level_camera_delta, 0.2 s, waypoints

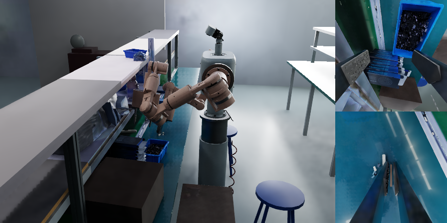R -59 852 1940, -24 87 -44, -88 0 48, 8. L -143 661 1618, -16 98 -13, 98 13 -17, 82. Camera 873, 0 34 94, 100 0 0

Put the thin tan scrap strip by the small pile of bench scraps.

R500500500500500500499 L500500500
